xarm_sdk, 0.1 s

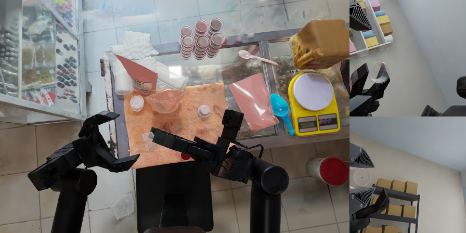R 257 29 278, 30 86 41, 24 35 -90, 34. L 259 85 270, 20 -87 46, -87 -37 -33, 103. Camera 243 -9 717, 13 -1 -99, -3 -100 1
right.set_servo_cartesian([257.4, 28.7, 278.1, -65.5, -5.9, -22.0])
right.set_gripper_position(279)
left.set_servo_cartesian([258.8, 85.5, 270.4, -35.9, -55.6, 144.1])
left.set_gripper_position(850)

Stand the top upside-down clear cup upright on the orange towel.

right.set_servo_cartesian([257.5, 28.6, 278.2, -65.5, -5.9, -22.0])
right.set_gripper_position(263)
left.set_servo_cartesian([238.8, 82.9, 271.4, -36.6, -53.1, 142.8])
